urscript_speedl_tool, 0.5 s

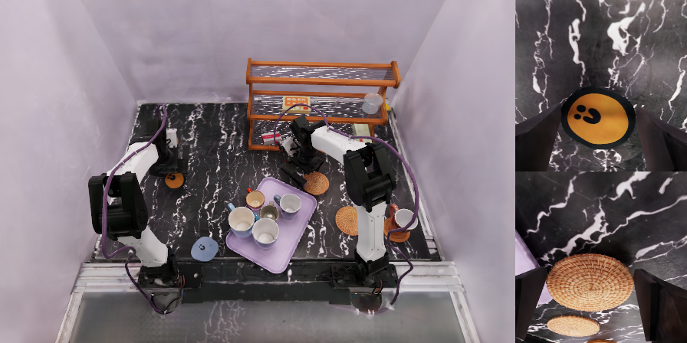R 158 912 532, -10 99 6, 64 2 77, 88. L -330 873 536, -2 92 38, 100 1 3, 81. Camera 942, -2 85 52, 100 3 0

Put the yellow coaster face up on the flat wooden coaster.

speedl(in_tool([-0.053, 0.003, -0.113, -0.06, 0.00, 0.36]), a=5) # right
rq_move(18) # right
speedl(in_tool([0.102, -0.047, 0.048, 0.04, 0.06, -0.10]), a=5) # left
rq_move(37) # left
